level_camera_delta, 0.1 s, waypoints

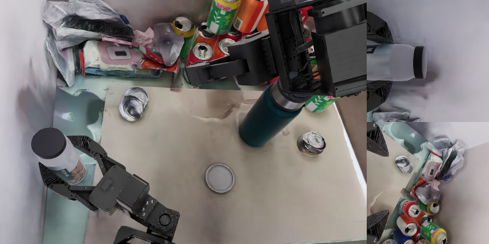R 105 405 318, -31 80 52, 86 0 52, 92. L -174 569 193, -86 0 52, 52 -1 86, 58. Camera 706, 12 89 43, 99 -14 0

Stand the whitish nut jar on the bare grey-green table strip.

R500500500500500500499 L501502500500501500524
